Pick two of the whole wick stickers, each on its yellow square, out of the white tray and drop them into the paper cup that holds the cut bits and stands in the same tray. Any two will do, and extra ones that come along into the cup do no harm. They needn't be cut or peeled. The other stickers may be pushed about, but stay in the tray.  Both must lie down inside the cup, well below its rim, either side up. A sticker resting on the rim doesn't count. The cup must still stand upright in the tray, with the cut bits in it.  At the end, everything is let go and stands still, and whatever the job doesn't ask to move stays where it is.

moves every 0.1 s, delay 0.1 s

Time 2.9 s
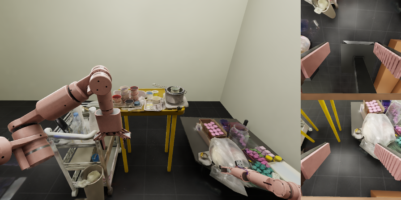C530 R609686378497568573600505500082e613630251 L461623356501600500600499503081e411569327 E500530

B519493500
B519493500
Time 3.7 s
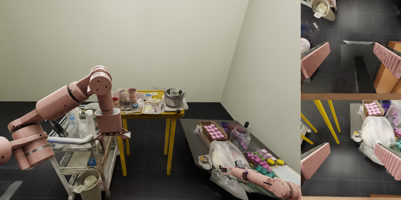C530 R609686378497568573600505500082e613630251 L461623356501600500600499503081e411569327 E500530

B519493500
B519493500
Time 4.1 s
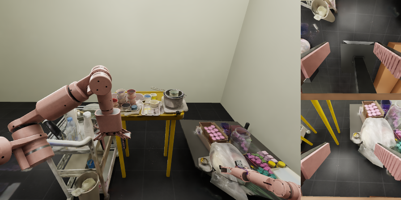C530 R609686378497568573600505500082e613630251 L461623356501600500600499503081e411569327 E500530

B518493500
B518494500
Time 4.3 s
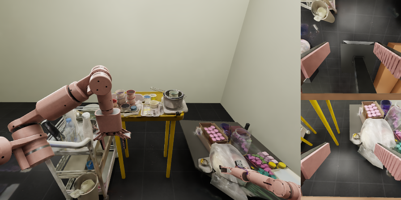C530 R609686378497568573600505500082e613630251 L461623356501600500600499503081e411569327 E500530

B518494500
B519494500
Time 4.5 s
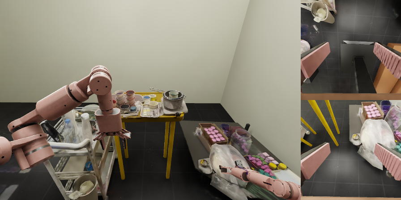C530 R609686378497568573600505500082e613630251 L461623356501600500600499503081e411569327 E500530

B519493500
B519493500
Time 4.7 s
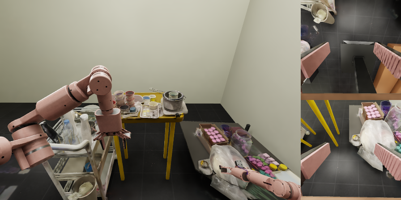C530 R609686378497568573600505500082e613630251 L461623356501600500600499503081e411569327 E500530

B519493500
B519493500
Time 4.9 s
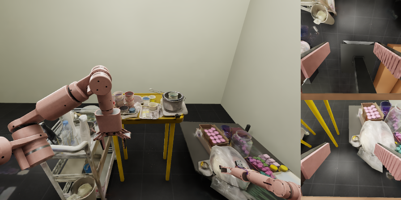C530 R609686378497568573600505500082e613630251 L461623356501600500600499503081e411569327 E500530

B519493500
B519493500
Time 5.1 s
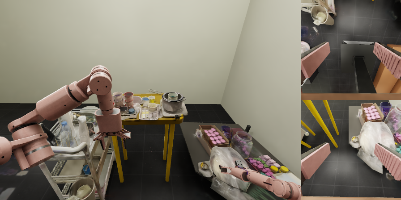C530 R609686378497568573600505500082e613630251 L461623356501600500600499503081e411569327 E500530

B518493500
B518494500
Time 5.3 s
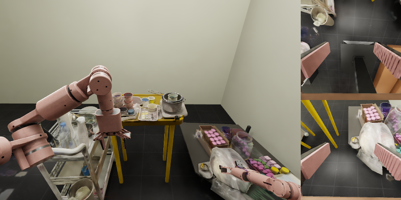C530 R609686378497568573600505500082e613630251 L461623356501600500600499503081e411569327 E500530

B518494500
B519494500
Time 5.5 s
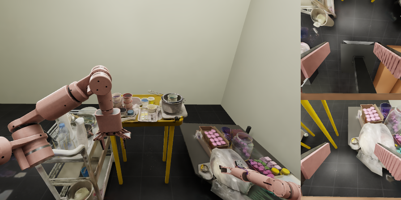C530 R609686378497568573600505500082e613630251 L461623356501600500600499503081e411569327 E500530

B519493500
B519493500
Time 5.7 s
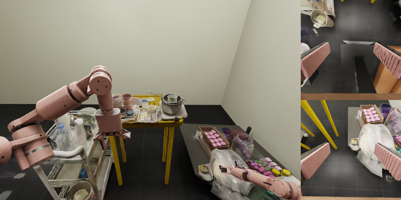C530 R609686378497568573600505500082e613630251 L461623356501600500600499503081e411569327 E500530

B519493500
B519493500
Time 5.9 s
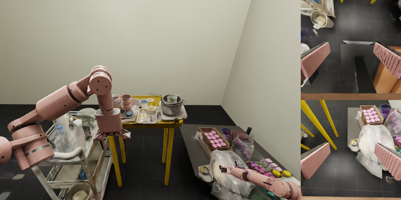C530 R609686378497568573600505500082e613630251 L461623356501600500600499503081e411569327 E500530

B519493500
B519493500
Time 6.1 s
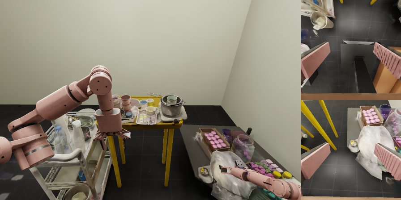C530 R609686378497568573600505500082e613630251 L461623356501600500600499503081e411569327 E500530

B518494500
B518494500
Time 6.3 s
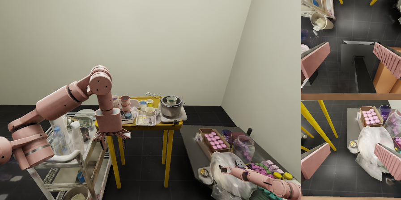C530 R609686378497568573600505500082e613630251 L461623356501600500600499503081e411569327 E500530

B518494500
B518493500
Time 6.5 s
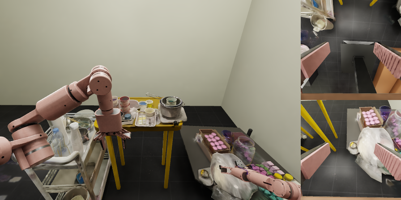C530 R609686378497568573600505500082e613630251 L461623356501600500600499503081e411569327 E500530

B519493500
B519493500
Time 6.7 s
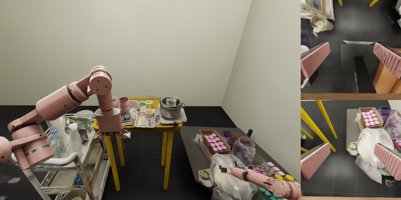C530 R609686378497568573600505500082e613630251 L461623356501600500600499503081e411569327 E500530

B519493500
B519493500
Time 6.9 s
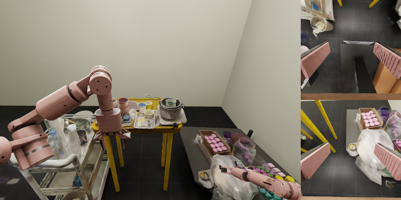C530 R609686378497568573600505500082e613630251 L461623356501600500600499503081e411569327 E500530

B519493500
B519494500
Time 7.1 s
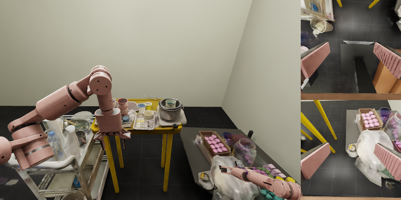C530 R609686378497568573600505500082e613630251 L461623356501600500600499503081e411569327 E500530

B519494500
B518494500
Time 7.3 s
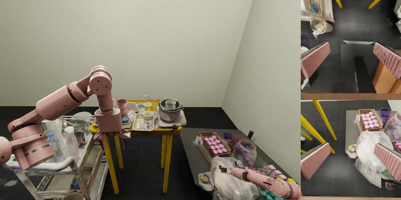C530 R609686378497568573600505500082e613630251 L461623356501600500600499503081e411569327 E500530

B518493500
B518493500
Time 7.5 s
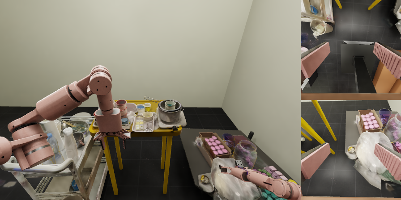C530 R609686378497568573600505500082e613630251 L461623356501600500600499503081e411569327 E500530

B519493500
B519493500
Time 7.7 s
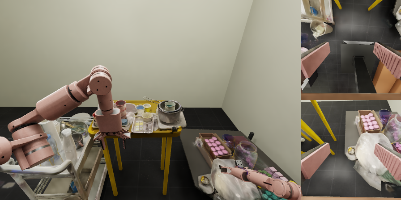C530 R609686378497568573600505500082e613630251 L461623356501600500600499503081e411569327 E500530

B519493500
B519493500
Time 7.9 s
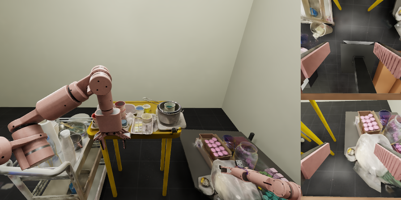C530 R609686378497568573600505500082e613630251 L461623356501600500600499503081e411569327 E500530

B518494500
B518494500
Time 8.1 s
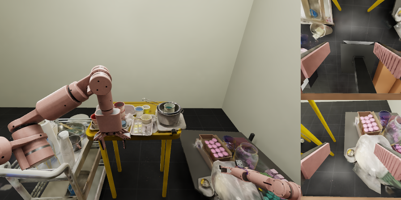C530 R609686378497568573600505500082e613630251 L461623356501600500600499503081e411569327 E500530

B518494500
B519493500
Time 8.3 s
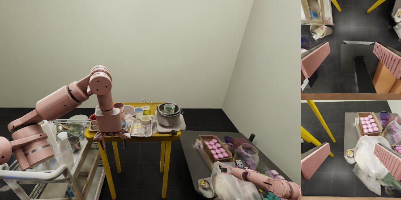C530 R609686378497568573600505500082e613630251 L461623356501600500600499503081e411569327 E500530

B519493500
B519493500
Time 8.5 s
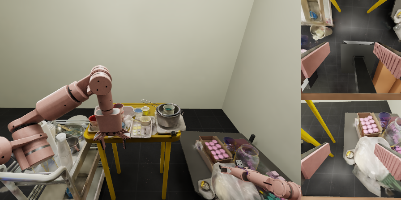C530 R609686378497568573600505500082e613630251 L461623356501600500600499503081e411569327 E500530

B519493500
B519493500
